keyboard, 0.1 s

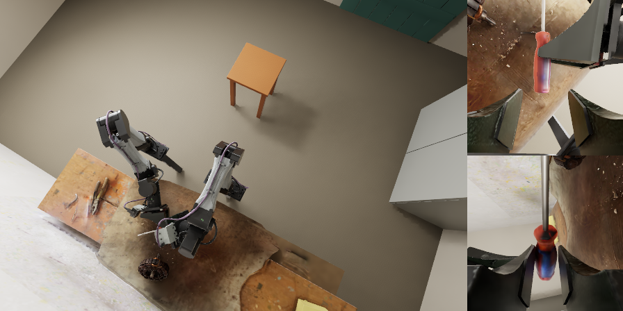R -293 1048 -60, 13 19 -97, 1 98 19, 30. L -228 998 -56, -75 65 -8, -26 -19 95, 61. Camera 1278, 0 97 23, 100 0 0

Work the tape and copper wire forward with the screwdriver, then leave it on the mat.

R> x30 L> f1 x1
